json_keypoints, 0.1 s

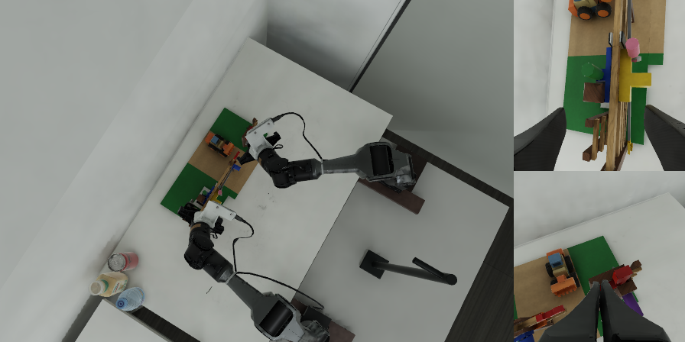R 465 -127 182, 64 -33 -70, -45 -89 1, 0. L 485 131 157, 34 -43 -83, -93 -6 -36, 70. Camera 291 131 1440, 8 -14 -99, -86 -50 0
{"right": {"points": [388.8, -88.2, 265.7, 469.9, -118.3, 181.9, 461.0, -136.2, 182.1]}, "left": {"points": [443.3, 183.3, 257.1, 442.7, 128.6, 141.2, 526.7, 133.8, 173.3]}}

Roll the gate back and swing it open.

{"right": {"points": [388.9, -88.1, 265.8, 470.1, -117.8, 182.1, 461.0, -136.1, 182.2]}, "left": {"points": [439.1, 204.9, 265.0, 451.2, 148.3, 155.7, 507.3, 161.8, 171.2]}}
